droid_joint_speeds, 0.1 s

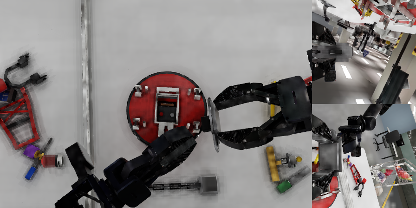R joints -43 -54 74 -79 -56 -8 61, 390 -121 203, -6 95 -31, 96 -3 -28, 54. L joints -6 30 -47 -85 127 27 -24, 365 -55 192, 52 -84 11, 27 29 92, 24. Camera 203 11 1071, 25 -2 -97, -8 -100 0

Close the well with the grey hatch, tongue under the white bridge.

[0.00, 0.00, 0.00, 0.00, 0.00, 0.00, 0.00, 0.87, -0.07, -0.11, -0.03, 0.06, 0.00, -0.04, 0.07, 0.77]
